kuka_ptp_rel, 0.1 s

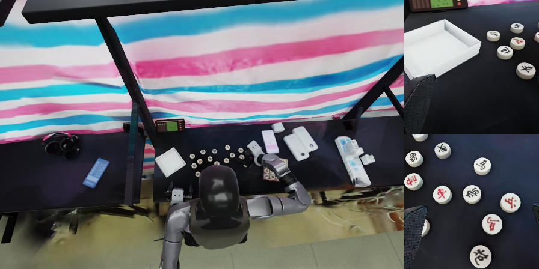R joints -14 -67 9 -17 58 40 23, 289 -164 90, 54 55 -63, 66 -75 -9, 82. L joints 53 19 -8 -41 -6 -7 -2, 164 147 79, 95 -13 -29, -15 -99 -3, 82. Camera -112 50 1071, 47 -1 -88, -6 -100 -2

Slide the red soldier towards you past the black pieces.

R: PTP_REL {A1 -1.47, A2 -1.46, A3 3.54, A4 1.33, A5 1.54, A6 -1.73, A7 -2.31}
